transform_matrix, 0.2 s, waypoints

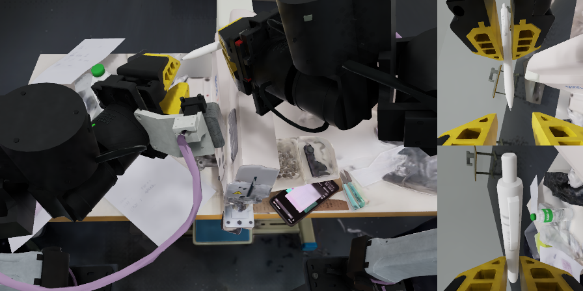R 214 -30 448, 79 49 -37, -26 -29 -92, 10. L 172 39 435, 85 -51 -9, -25 -25 -94, 28. Camera -90 0 706, 52 -3 -85, -4 -100 2
right matrix: 0.561 -0.255 0.787 0.214 -0.822 -0.287 0.493 -0.030 0.100 -0.923 -0.371 0.448; gripper: 0.010
left matrix: -0.457 -0.252 0.853 0.172 -0.822 -0.247 -0.513 0.039 0.340 -0.936 -0.094 0.435; gripper: 0.028

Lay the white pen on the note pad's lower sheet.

right matrix: 0.561 -0.256 0.787 0.214 -0.822 -0.287 0.493 -0.030 0.099 -0.923 -0.371 0.448; gripper: 0.005
left matrix: -0.475 -0.252 0.843 0.193 -0.814 -0.240 -0.530 0.020 0.336 -0.938 -0.091 0.438
